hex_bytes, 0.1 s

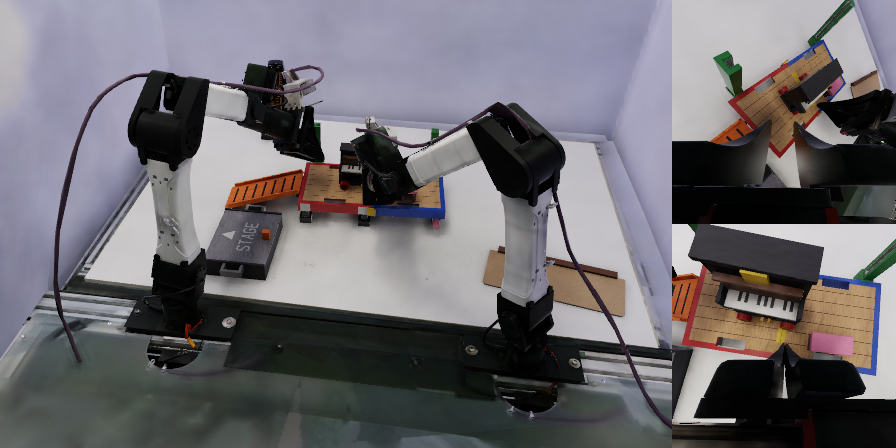R 89 787 1059, -5 55 83, 100 -1 6, 0. L -44 728 1131, 75 54 38, 63 -43 -65, 34. Camera 863, 0 63 77, 100 0 0

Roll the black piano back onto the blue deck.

7FD80780280E7F17EFFFF7F77FF8328008008009FF
